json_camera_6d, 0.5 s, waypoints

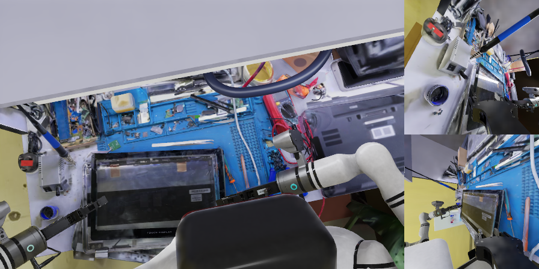R 59 154 766, -82 34 45, 48 -1 88, 42. L -254 167 774, 59 -34 73, 64 -35 -68, 64. Camera 850, 0 -16 -99
{"right": {"position": [0.059, 0.154, 0.766], "rotation": [-0.303, -0.941, 0.149, 0.477, -0.014, 0.879], "gripper": 0.042}, "left": {"position": [-0.254, 0.167, 0.774], "rotation": [-0.488, -0.873, -0.005, 0.639, -0.353, -0.683], "gripper": 0.064}}

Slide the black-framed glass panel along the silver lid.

{"right": {"position": [0.059, 0.154, 0.766], "rotation": [-0.303, -0.941, 0.149, 0.475, -0.014, 0.880], "gripper": 0.043}, "left": {"position": [-0.240, 0.172, 0.776], "rotation": [-0.488, -0.873, -0.004, 0.640, -0.355, -0.681], "gripper": 0.064}}
